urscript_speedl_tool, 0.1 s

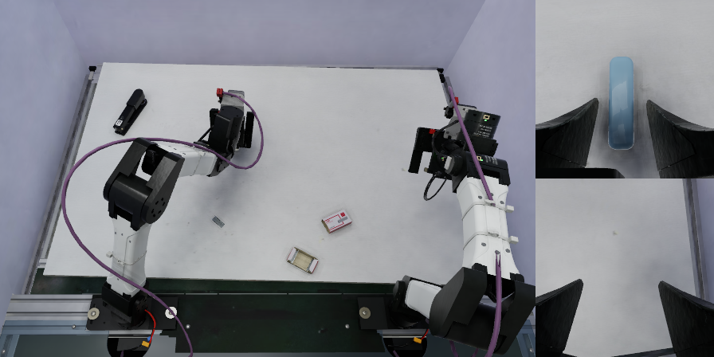R 397 771 477, 13 73 67, 98 0 -18, 94. L -83 908 677, 10 45 88, 99 1 -12, 59. Camera 948, 1 87 49, 100 -1 0

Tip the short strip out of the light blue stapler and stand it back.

speedl(in_tool([0.000, 0.000, 0.000, 0.00, 0.00, 0.00]), a=5) # right
rq_move(0) # right
speedl(in_tool([-0.004, -0.002, 0.000, 0.00, 0.00, 0.00]), a=5) # left
rq_move(97) # left
